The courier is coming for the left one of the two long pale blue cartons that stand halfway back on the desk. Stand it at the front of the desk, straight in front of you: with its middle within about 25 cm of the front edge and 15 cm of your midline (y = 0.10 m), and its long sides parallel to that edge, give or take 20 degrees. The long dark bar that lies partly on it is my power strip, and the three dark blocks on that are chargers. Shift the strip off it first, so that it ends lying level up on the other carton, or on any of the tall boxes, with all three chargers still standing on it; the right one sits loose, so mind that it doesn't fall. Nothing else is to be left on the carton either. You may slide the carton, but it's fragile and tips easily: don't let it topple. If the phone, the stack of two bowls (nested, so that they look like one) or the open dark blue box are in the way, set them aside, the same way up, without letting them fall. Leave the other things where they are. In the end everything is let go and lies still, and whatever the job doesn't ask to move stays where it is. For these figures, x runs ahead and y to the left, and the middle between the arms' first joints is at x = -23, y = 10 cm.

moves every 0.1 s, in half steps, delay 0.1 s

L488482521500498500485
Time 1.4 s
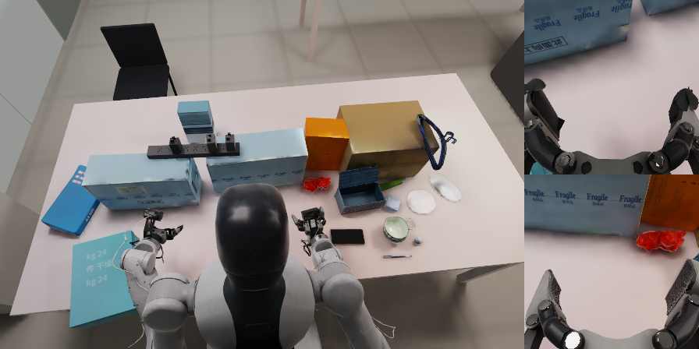C559 R540801386475523594597499526121e581778252 L393798370512558581599501484120e415787252

L478464544500496500485
L464436577502494500462
L456422595502492500470
L451412606504492500460
L451414606504494500469e399464612
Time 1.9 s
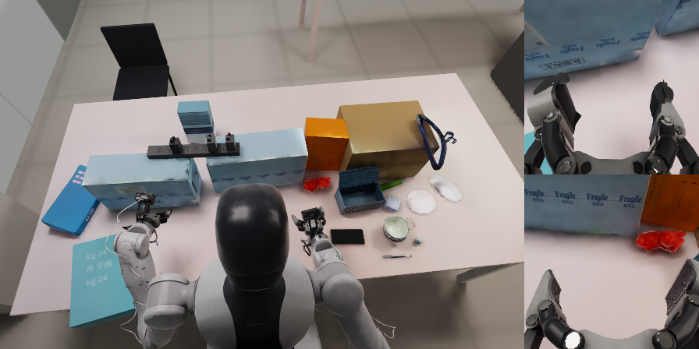C559 R540801386475523594597499526121e581778252 L385786385508558581600501490077e402788270

L449426610502496500460e399446602
L445440610500496502474
L444460616500500498474
L442470620500504498486e454436599
L440482624500504498484e462430597
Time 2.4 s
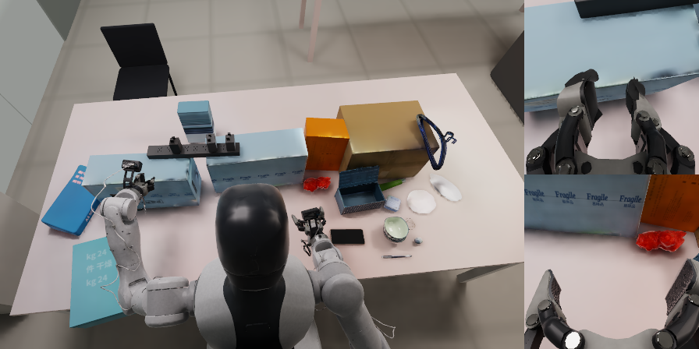C559 R540801386475523594597499526121e581778252 L373772413507558582600500492025e384777298

L436488623500504500490
L438494623500506500489
L438490623500506498493
L454492597500504496491
L468492572500502496495
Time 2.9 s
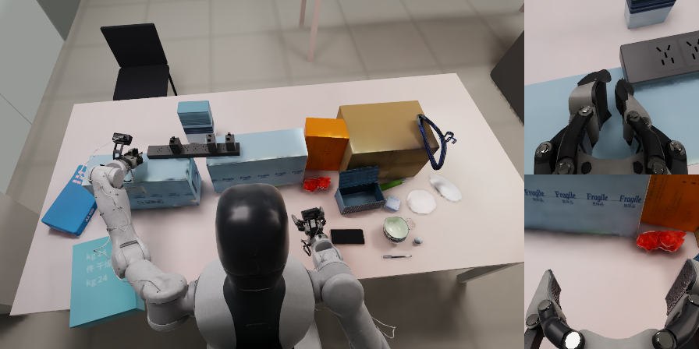C559 R540801386475523594597499526121e581778252 L357770442511557581599500487002e381759322

L483496535
L497496512
hold
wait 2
L504512506
L507522511
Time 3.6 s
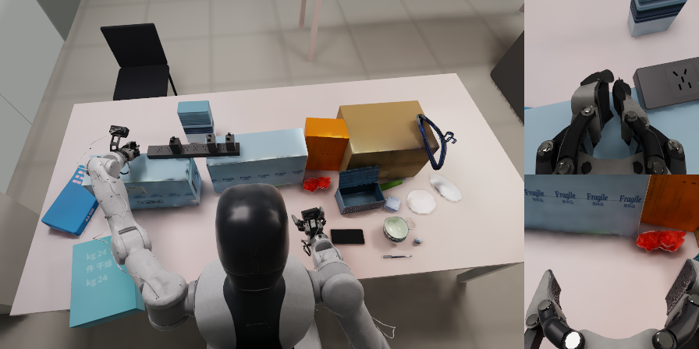C559 R540801386475523594597499526121e581778252 L354770449512557581599499486000e383750330

L513536515
L515544517
L521536514
L527520508
L543506510498502502500
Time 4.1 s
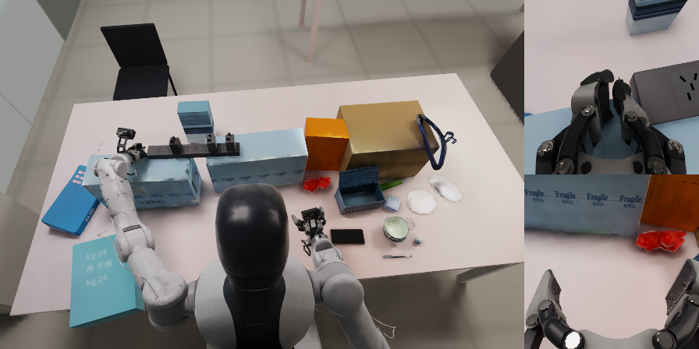C559 R540801386475523594597499526121e581778252 L357777452512557581599498486000e385751332

L555504509498506502500
L579504512498512500500
L593508512496514500500
L597508512494512500500
L598510510496512500500
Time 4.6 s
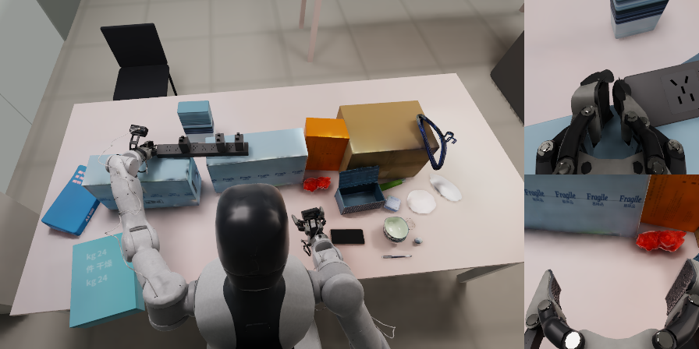C559 R540801386475523594597499526121e581778252 L372777455516558580598499481000e389755333

L598508506498510500500
L596510502498508500500
L596510500
L596510498
L599510496
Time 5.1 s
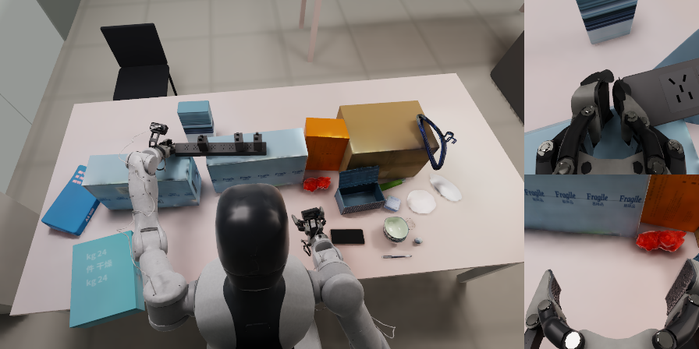C559 R540801386475523594597499526121e581778252 L393776457519559578597499477000e395760334

L599510494
L599510492
L597510490
L597510488e544526502
L597510486e546526502
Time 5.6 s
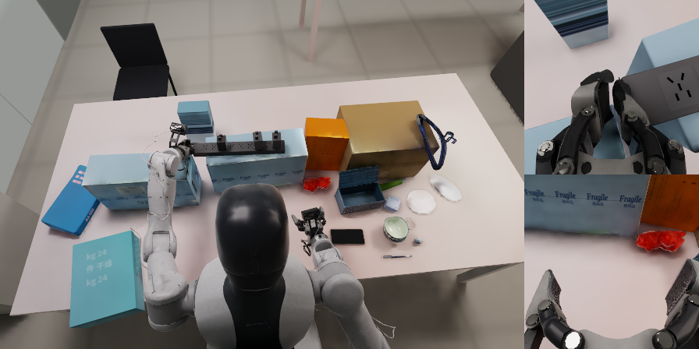C559 R540801386475523594597499526121e581778252 L414776456519559579597499477000e402766333

L581510489
L559510491
L531508494
L516508495
L508508497
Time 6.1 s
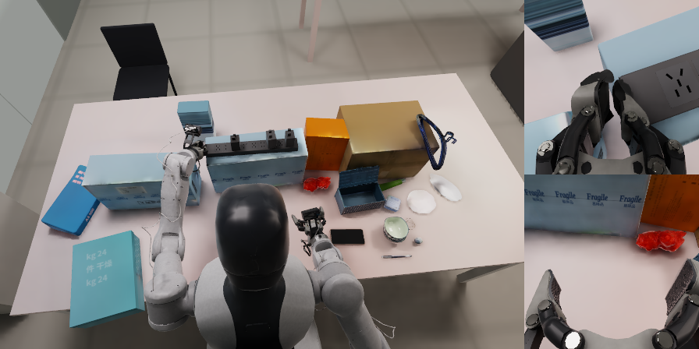C559 R540801386475523594597499526121e581778252 L427777454520559578597499476000e408769334

L508508497
L508506497
L508506497
L506506496
L504504498
L504504498
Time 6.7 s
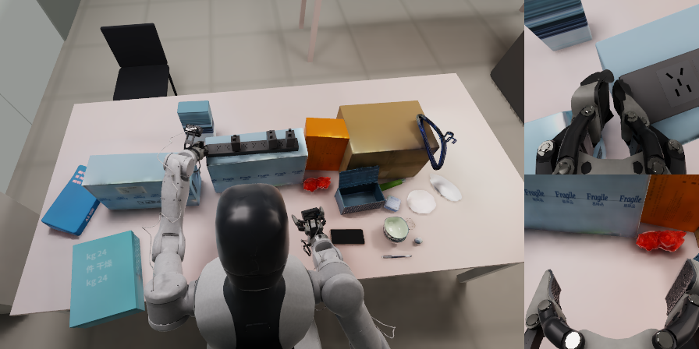C559 R540801386475523594597499526121e581778252 L428777454520559578597499476000e408770333

hold
hold
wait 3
L481490492
L461480487
L426472492496490502500
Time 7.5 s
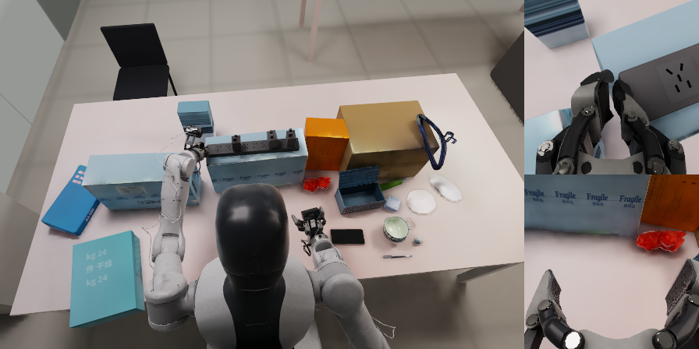C559 R540801386475523594597499526121e581778252 L428778452522560577597498474000e408769334

L402466500492482503500
L398478524480470504500
L398496544470458504500
L426498544476464504500
L447494534484474503500
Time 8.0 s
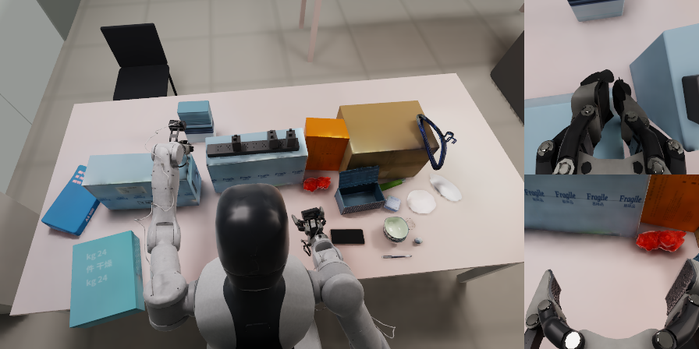C559 R540801386475523594597499526121e581778252 L408777456504574567600498496000e406759340

L468494518492486501500
L483488509
L490488505
L488490503
L488490503
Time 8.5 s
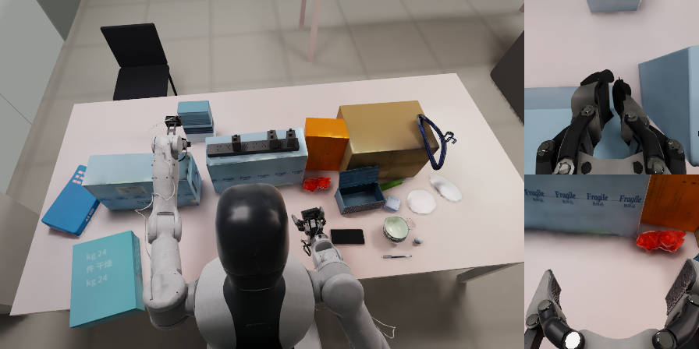C559 R540801386475523594597499526121e581778252 L404778458499578562600499504000e408751345

L490490503
L492490503
L494494502
L496496502
hold
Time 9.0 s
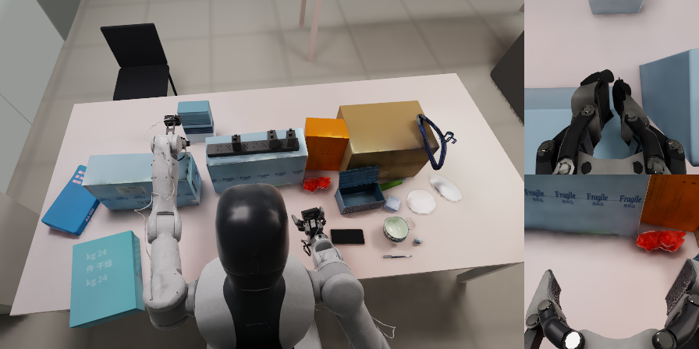C559 R540801386475523594597499526121e581778252 L403776459498578563600499505000e408751346

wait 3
L499514514
L498526528
L502544530
L504554528
L503548510
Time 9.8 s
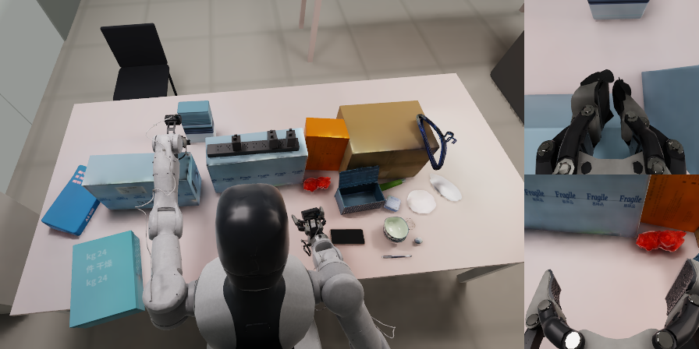C559 R540801386475523594597499526121e581778252 L402782464498577564600499505000e410748347

L504534494
L508518481
L510512471500502500500
L515506463502506500500
L518508455502508500500
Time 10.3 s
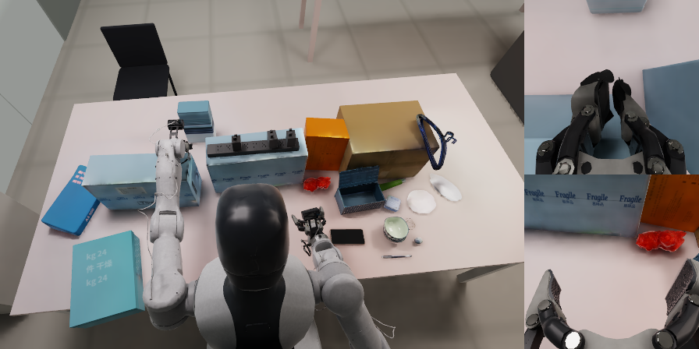C559 R540801386475523594597499526121e581778252 L403787461498577564600499504000e409753345

L521510443502508500500
L521510436500508500500
L524510424500510500500
L523508418502512500500
L521510413502512500500
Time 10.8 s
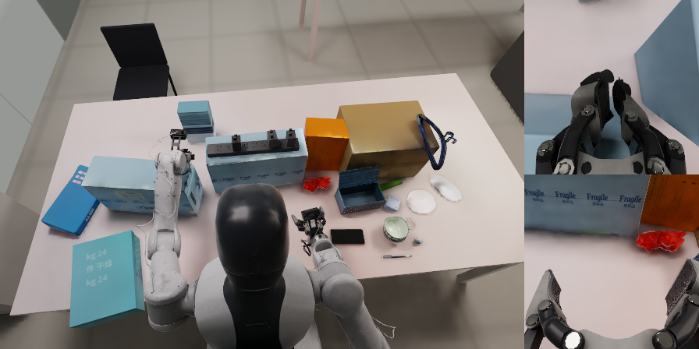C559 R540801386475523594597499526121e581778252 L408786447503575566600499496000e404767333

L517510413502512500500
L515508411502512500500e456536426
L511508411502512500500e448526422
L506510420502512502500
L504510430500510500500
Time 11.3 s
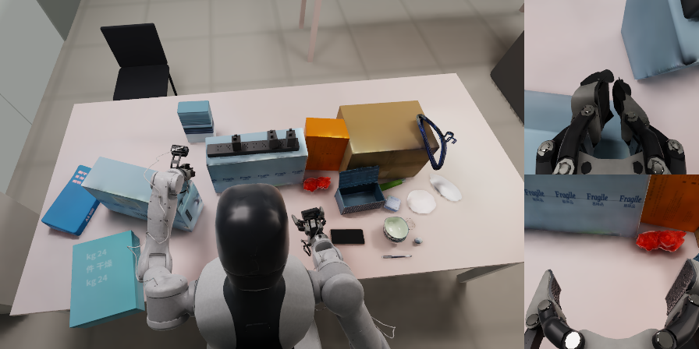C559 R540801386475523594597499526121e581778252 L412786427511572569599499486000e395776317

L502508446500506500500
L499508458e461492461
L503494484e461476491
L504480504
L505482510
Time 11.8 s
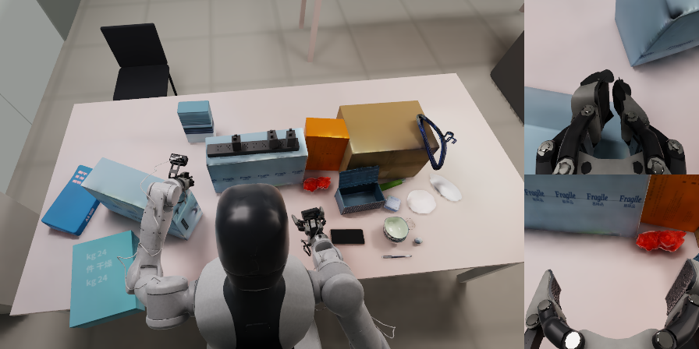C559 R540801386475523594597499526121e581778252 L413785418513572569598499483000e388777308

L505492506
L506504500
L504502498
L502502498
L502502498
hold
R469500506500496500491 L488476495
R437500513500490500491 L473450490
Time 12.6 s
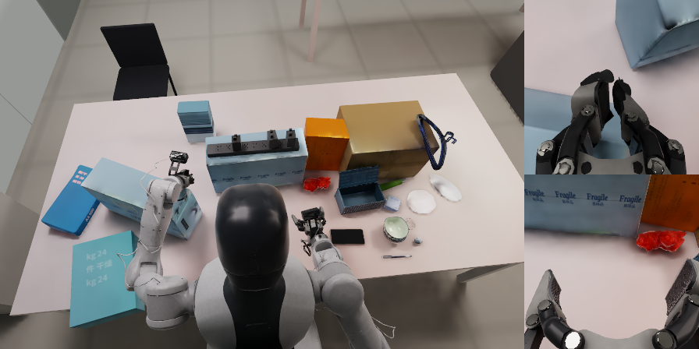C559 R539801386475523594597499526120e581779253 L413783419513572568598499482000e387775310

R392498523500484502478 L424438494506494498514e447460484
R367496529500480502483 L390446497510488495511e435456465
R353492532500478502474 L354472498512480495525
R355490532502478502483 L348492500515478491517
R353490532502478502475 L342504497515476489528
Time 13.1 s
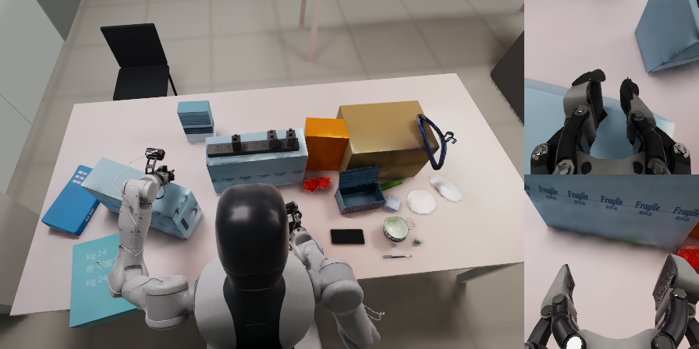C559 R511802391461524589592499540088e574790267 L391773418511566574599495490020e378769305

R351492532500476500483 L340502497515474489519
R351492532500476502474 L342502497513474489528
R353490532502478502482 L342502497515474489519
R355492532500478500474 L342500497515474489529
R353494532500478500483 L344502495515476489519
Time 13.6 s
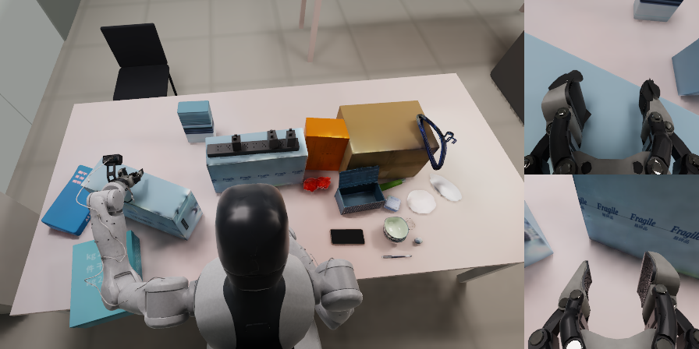C559 R475801398445525579582500557051e558799287 L353773418500554584599486509061e374768298

R355492532502478500475 L344498497515476489528
R353494530500478500483 L342496497515476487519
R355492532500478500476 L344494499515476487529
R353490532500478502484 L344494499517474487519
R388492525500482502482 L378496500513480491519
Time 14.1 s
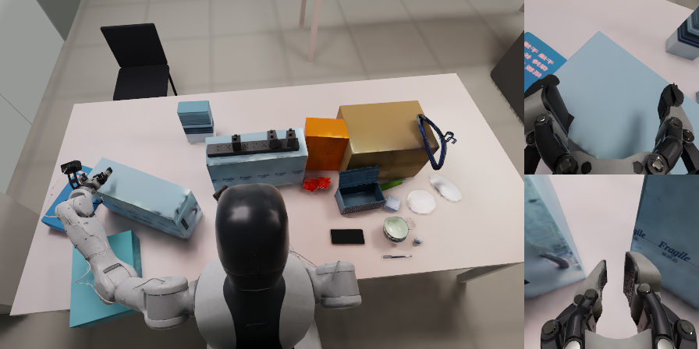C559 R439801406430525567570501572014e539798307 L315773418488543589593474526103e372762302

R418494517502488500491 L412500499509486493510
R461498511502494498500 L456496500504492496506
R484498503e499494516 L484496499
hold
hold
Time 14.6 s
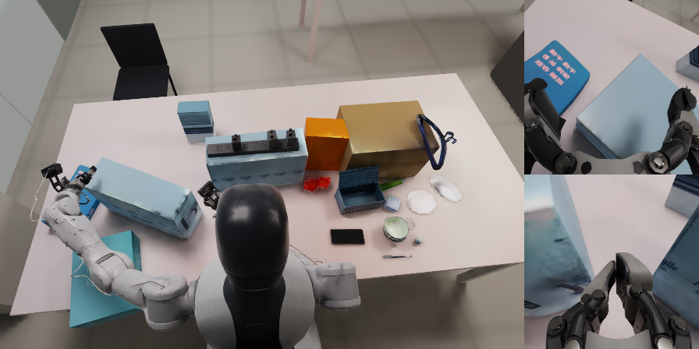C559 R426800409425525562564500577000e529793316 L301773418481539590589468532117e370755309

hold
hold
R487504513500498500500 L497512508
R472510524 L497524516
R453512532500494502500 L500538526
R443514539500492502500 L503546534500502500500
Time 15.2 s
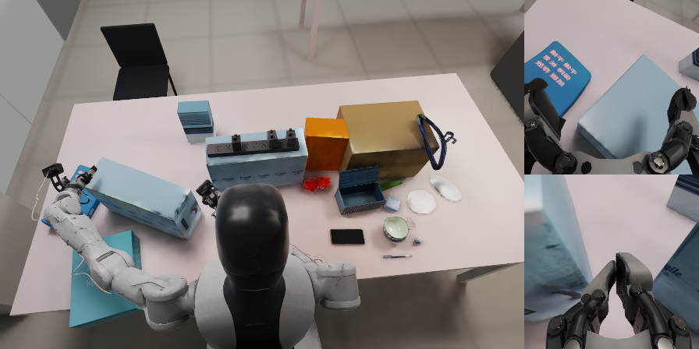C559 R422802412425525561563500578000e528791320 L300775420481539590590469532117e370754311

R458508527e478466548 L510532529
R473502510e493480534 L512514521
R494500500 L523500516500506498500
R510502499 L535502515500510498500
R526500498 L551502516500518498500
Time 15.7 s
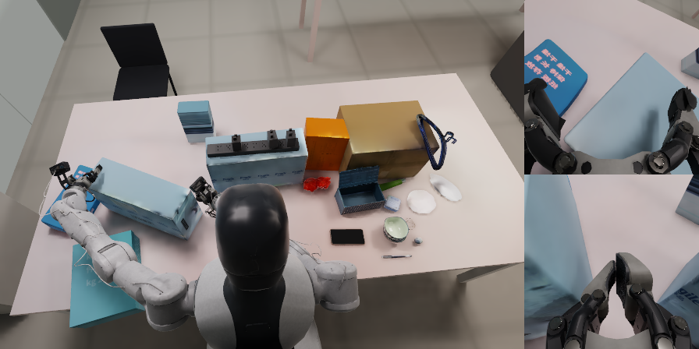C559 R415803416423524559561500579000e524786327 L302780425483539590590469531118e372751317

R533502493500502500500 L563502517502524500500
R543502493 L573504518502528498500
R547502492e549520494 L579506516500530498500
R555502490e555520490 L585508515494532500500
R559504487502502500500 L591510515490534499500
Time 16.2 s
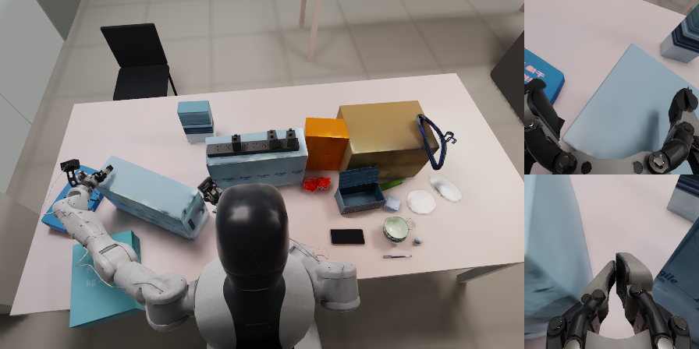C559 R425803415424524560562500579000e532790325 L315780427501540592594469512120e372752317

R561502485 L597510514486536501500
R565504487 L599508512484536503500
R567502487500498502500 L600506504486540503500
R569502486 L603502496490542503500
R574502484500498502500 L601500486496544500500
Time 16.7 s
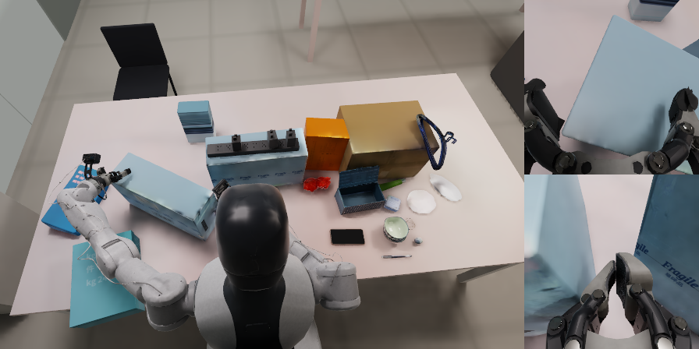C559 R441803412423523560562500579000e546795320 L336783427527552581595471487120e374751319

R576502482500496502500 L602498478500544500500
R584502481500494502500 L602500474502526498500
R592502479502492502500 L603500472502510500500
R598502480 L604504452e488568395
R598504480502498500500 L603502440e485550386
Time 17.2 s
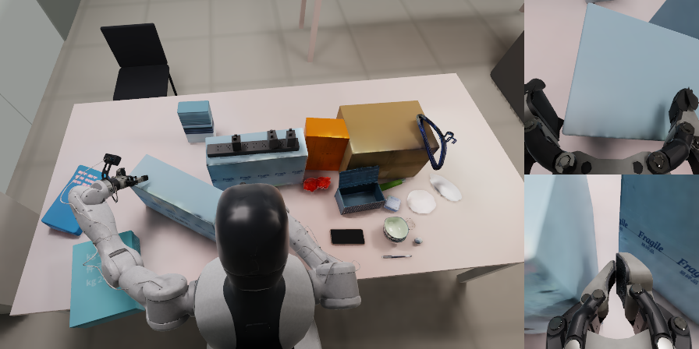C559 R461803408420521556558501582000e563796313 L359782421544553573590470467120e375760311

R590502477502496502500 L598508426500508502500
R588502479 L597508422500510500500
R586502481500496500500 L595506419500512500500
R580502478500494500500 L591504417500512500500
R580502480502496502500 L593502417500512498500
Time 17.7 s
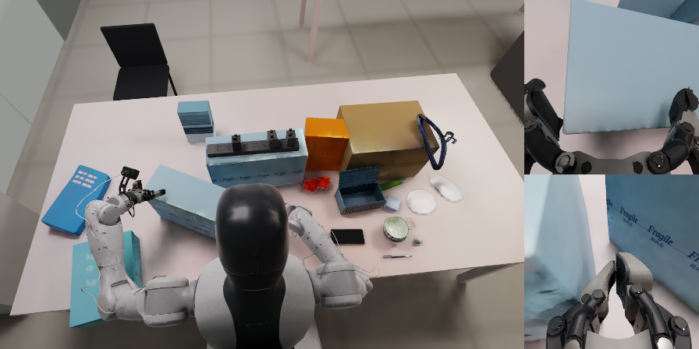C559 R483802403418519553555501584000e580792305 L380783403547554570589472463120e374769287

R578502480502496502500 L593502417500512498500
R578504480500494500500 L591500415502512498500
R576502480500494500500 L589500415502510498500
R574502480500494502500e540472471 L587498413502510496500e531506416
R574504480500494502500e538472471 L587496413507512493500e537504415
